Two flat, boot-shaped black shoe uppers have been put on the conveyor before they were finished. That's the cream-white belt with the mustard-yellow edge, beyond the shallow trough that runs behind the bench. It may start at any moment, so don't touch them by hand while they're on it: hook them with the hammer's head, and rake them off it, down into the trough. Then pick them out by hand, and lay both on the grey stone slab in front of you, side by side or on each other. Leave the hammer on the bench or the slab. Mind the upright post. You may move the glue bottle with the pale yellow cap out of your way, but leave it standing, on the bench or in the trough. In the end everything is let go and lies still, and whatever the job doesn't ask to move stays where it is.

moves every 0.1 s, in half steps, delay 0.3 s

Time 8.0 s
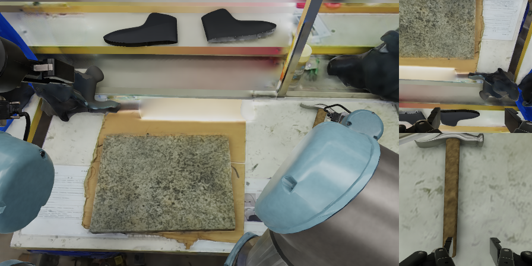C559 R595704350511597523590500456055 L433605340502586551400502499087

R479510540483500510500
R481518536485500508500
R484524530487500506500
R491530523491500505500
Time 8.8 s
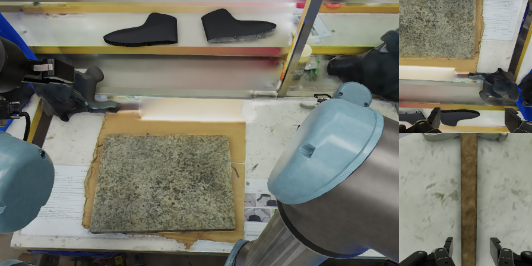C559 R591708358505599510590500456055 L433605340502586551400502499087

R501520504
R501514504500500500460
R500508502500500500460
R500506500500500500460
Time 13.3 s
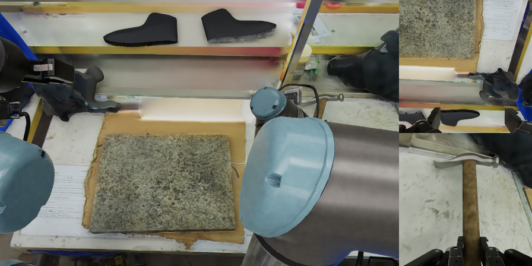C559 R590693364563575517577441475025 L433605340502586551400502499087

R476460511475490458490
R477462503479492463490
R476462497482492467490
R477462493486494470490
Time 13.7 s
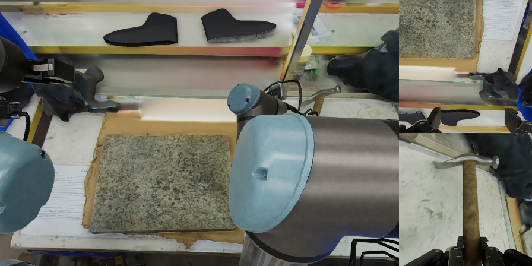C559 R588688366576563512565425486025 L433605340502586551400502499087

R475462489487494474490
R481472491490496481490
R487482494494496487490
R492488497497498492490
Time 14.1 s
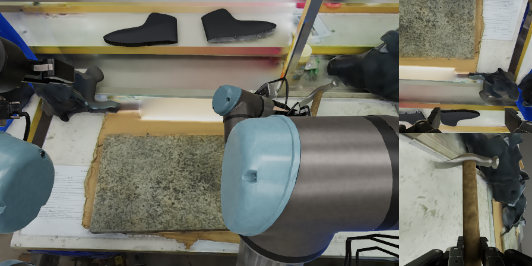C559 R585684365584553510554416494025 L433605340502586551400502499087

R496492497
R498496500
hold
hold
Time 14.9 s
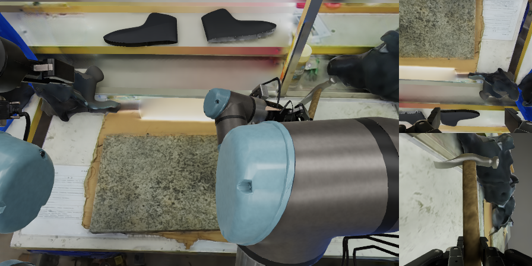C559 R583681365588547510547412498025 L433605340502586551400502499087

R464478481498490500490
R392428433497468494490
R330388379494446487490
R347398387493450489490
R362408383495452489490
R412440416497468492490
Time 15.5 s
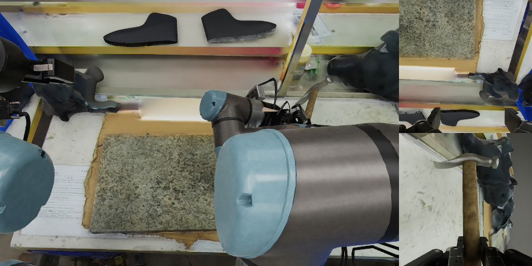C559 R578678362588546514547412501025 L433605340502586551400502499087

R447464445499478494490
R472480468499488496490
R488490484498494498490
R495494491
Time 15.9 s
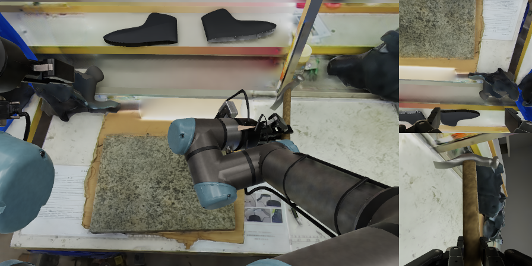C559 R561666349585543530541410511025 L433605340502586551400502499087

R499496496
hold
hold
hold
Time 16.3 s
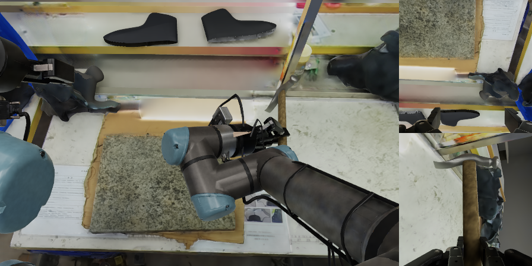C559 R558665347585542533540409513025 L433605340502586551400502499087

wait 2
R497500508
R489498525500498502490
R477494553497496506490
R460492592497492508490
R443486630494488511490
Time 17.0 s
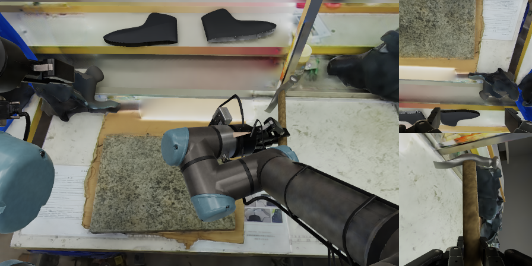C559 R558664346585542533539409514025 L433605340502586551400502499087

R425484668494484513490
R411482702494478513490
R397482732494474515490
R417486687494478511490
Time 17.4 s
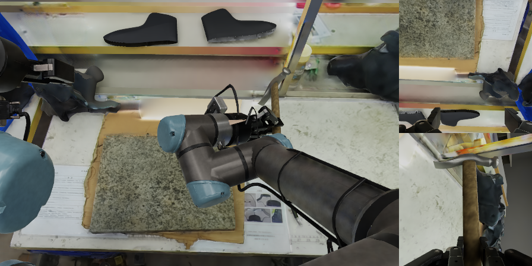C559 R553663358582545535542411517025 L433605340502586551400502499087

R409488704494474511490
R400488723494470511490
R384488755496464512490
R406492707497470510490
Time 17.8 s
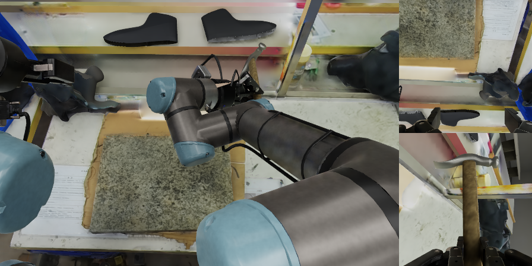C559 R543661380576550541545414523025 L433605340502586551400502499087

R398492721499466508490
R391494732501462506490
R413496684501470504490
R403498703503464504490
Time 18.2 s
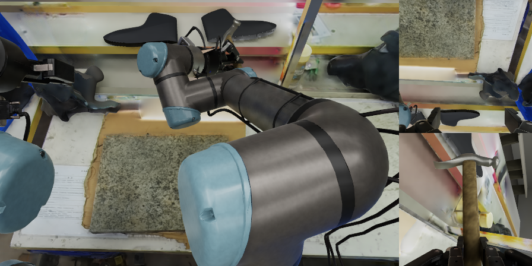C559 R531659407568554549545416530025 L433605340502586551400502499087

R398500710504460503490
R389500727506454499490
R384500735508450497490
R385500727511450493490
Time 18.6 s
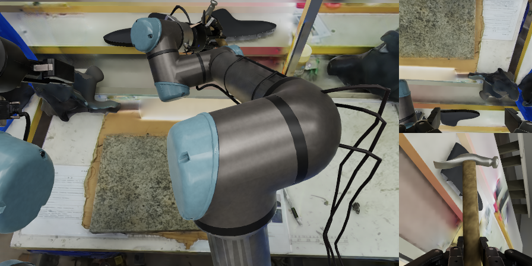C559 R519659431559556558542417536025 L433605340502586551400502499087

R392500708513452492490
R401500685515454490490
R412502660516458488490
R426502633516462488490
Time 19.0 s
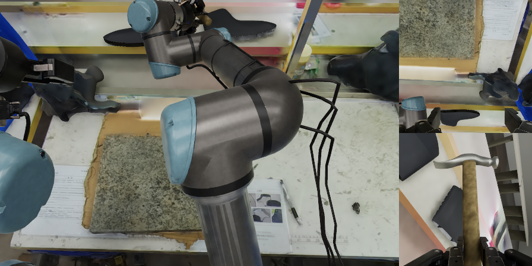C559 R504658462545553572533415542025 L433605340502586551400502499087

R439502607514468488490
R453502583511476489490
R466502558509482493490
R479502536506488497490
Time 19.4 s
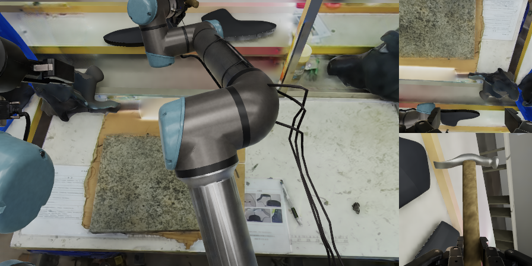C559 R494658479535547581523412541025 L433605340502586551400502499087

R487502521504494499490
R494502511
R497502506
R499502504
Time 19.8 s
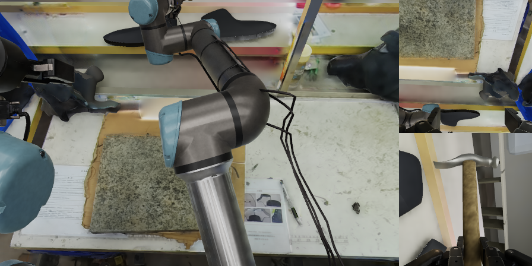C559 R490658487530543585516410540025 L433605340502586551400502499087

hold
hold
hold
hold
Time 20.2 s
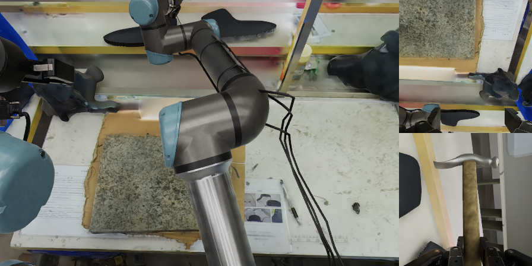C559 R489658487529542586516409539025 L433605340502586551400502499087

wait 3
R502510502
R503522504502498500490
R505532507
R505540507
R505548507502498500490
R503550504
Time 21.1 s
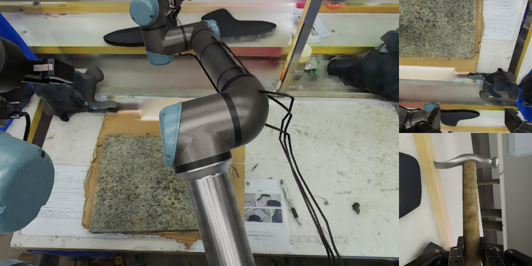C559 R490659488529542586516409538025 L433605340502586551400502499087

R502550502
R502552502
R501546492
R500542486
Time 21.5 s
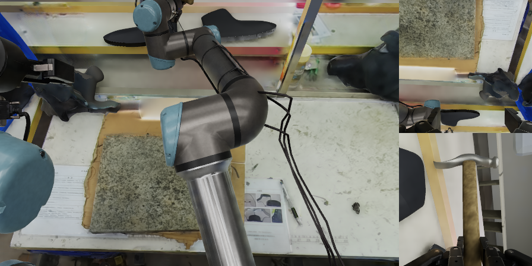C559 R490665489528541587516409538025 L433605340502586551400502499087

R501530474
R501522464
R502510458
R500498452
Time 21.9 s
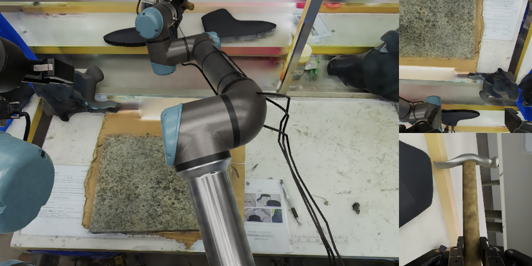C559 R490670488528540587516409537025 L433605340502586551400502499087

R502494452
R503494450
R503492450
R503492450
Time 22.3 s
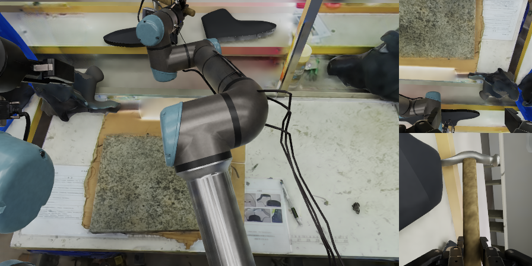C559 R491673483528541587515409538025 L433605340502586551400502499087

R503492450
R503494450
R503494450
R503494448
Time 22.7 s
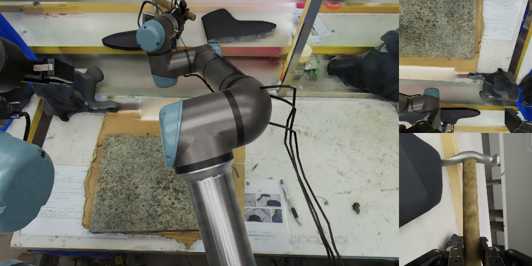C559 R492672478528541587515409538025 L433605340502586551400502499087

R503492448
R503492448
R503492450
R503492450
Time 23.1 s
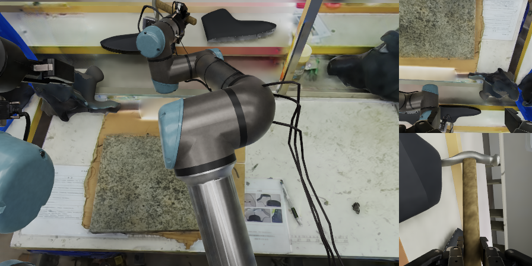C559 R492673473528541587515409538025 L433605340502586551400502499087

R501492450
R501492450
R501490450
R501490450
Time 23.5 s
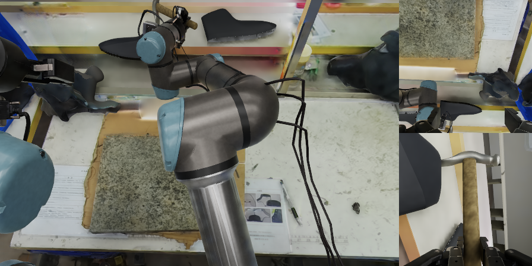C559 R493672467528541587515409538025 L433605340502586551400502499087

R501490450
R501492450
R501492450
R501492448
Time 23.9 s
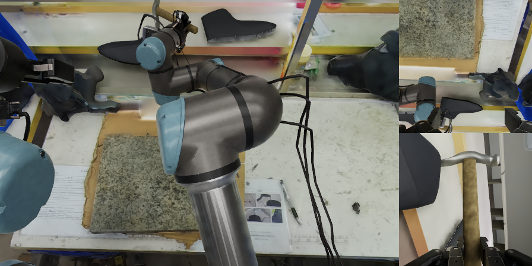C559 R494672461528541587515409538025 L433605340502586551400502499087

R501492448
R501492448
R501492450
R501492450
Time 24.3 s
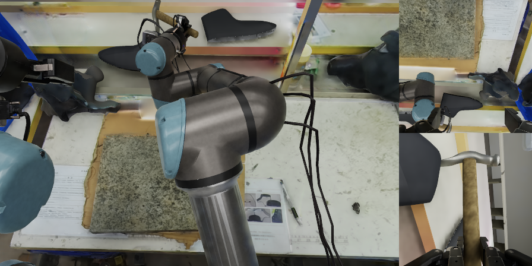C559 R494671455528541587516409538025 L433605340502586551400502499087

R499492449
R499492449
R499492449
R499492449
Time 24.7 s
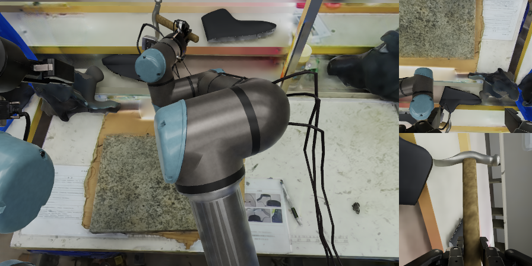C559 R494671449528541587515409538025 L433605340502586551400502499087

R499494449
R499494449
R499494449
R499492449
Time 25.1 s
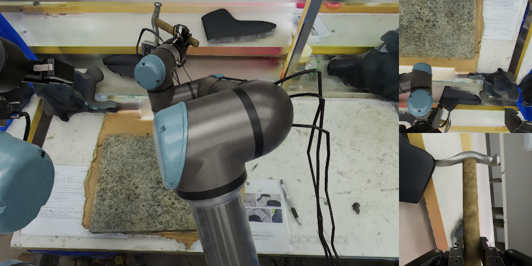C559 R494671444528541587515409538025 L433605340502586551400502499087

R499486449
R498482451
R497484461
R497478465
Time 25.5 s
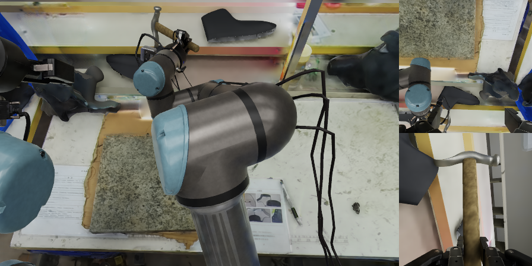C559 R495671438528541587515409538025 L433605340502586551400502499087

R496474467
R498468467
R498464467
R498460467
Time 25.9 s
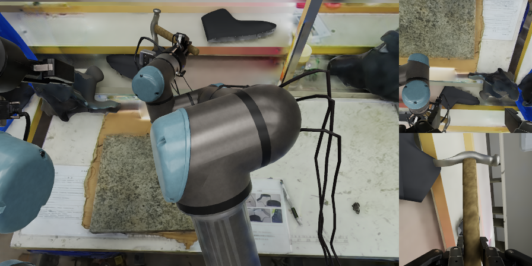C559 R494669433528541587515409538025 L433605340502586551400502499087

R498458467
R498458467
R498458469
R499466476
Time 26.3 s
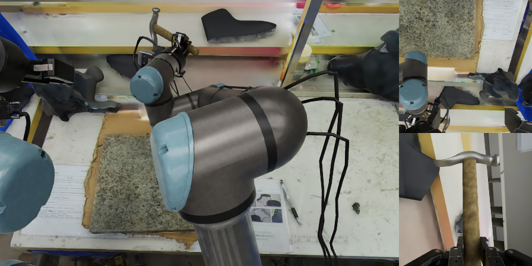C559 R494665429528541587516409538025 L433605340502586551400502499087

R498476484
R499484490
R499490494
R499494494
